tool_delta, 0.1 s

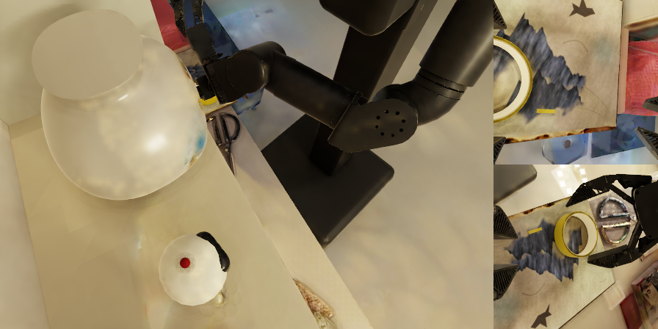R -174 623 746, 5 74 -67, -100 0 -7, 25. L -136 698 605, -31 77 55, 86 -1 50, 98. Camera 719, -2 89 46, 100 3 0

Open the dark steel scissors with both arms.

R504499505500500500501 L502498482500500500499
